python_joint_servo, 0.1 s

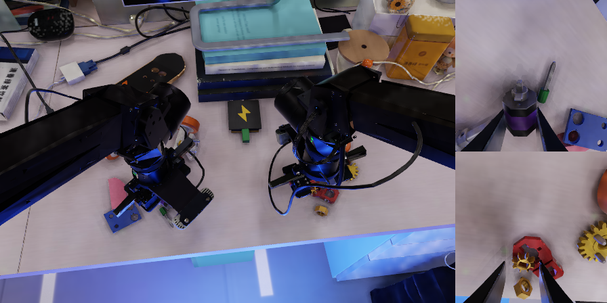R joints 24 113 80 -60 2 12, 312 -164 20, -6 -8 -99, 23 -97 7, 33. L joints -30 117 87 -58 -1 107, 333 105 21, -1 -2 -100, -68 74 -1, 29. Camera 77 17 605, 49 -5 -87, -11 -99 0
right.servo_j([0.422, 1.969, 1.391, -1.055, 0.041, 0.214])
right.gripper.move(0.033)
left.servo_j([-0.530, 2.042, 1.520, -1.006, -0.013, 1.862])
left.gripper.move(0.029)

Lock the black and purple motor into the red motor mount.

right.servo_j([0.420, 1.972, 1.390, -1.050, 0.051, 0.216])
right.gripper.move(0.027)
left.gripper.move(0.000)
